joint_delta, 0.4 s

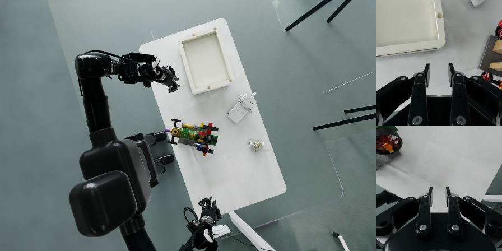R joints 115 -71 -40 110 109 -39 1, 342 -287 243, 33 24 -91, 48 -88 -6, 27. L joints -134 63 72 -101 -127 28 2, 368 361 265, 40 -14 -91, -18 -98 7, 33. Camera 334 84 1414, 1 4 -100, 95 -32 0

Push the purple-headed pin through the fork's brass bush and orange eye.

R529445497475454462485501 L487479531500490481516501
